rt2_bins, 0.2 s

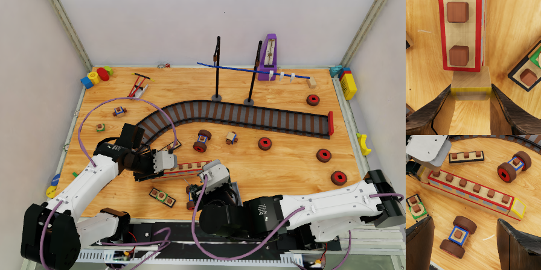R 99 33 241, 83 49 -26, 51 -86 0, 56. L 196 208 72, 19 -47 -86, -98 -14 -14, 31. Camera -178 10 953, 51 3 -86, 2 -100 -2

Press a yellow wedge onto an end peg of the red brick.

0 128 128 128 128 128 128 91 128 128 128 128 128 128 200
